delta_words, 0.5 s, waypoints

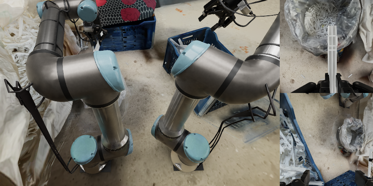R 307 477 667, -58 82 -1, -82 -58 -2, 88. L -230 658 749, 1 100 -1, -100 1 7, 15. Camera 934, 1 85 53, 100 -1 0

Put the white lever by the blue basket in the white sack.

R right 0 close 1 L left 99 up 64 near 2 tipaway 0 close 15
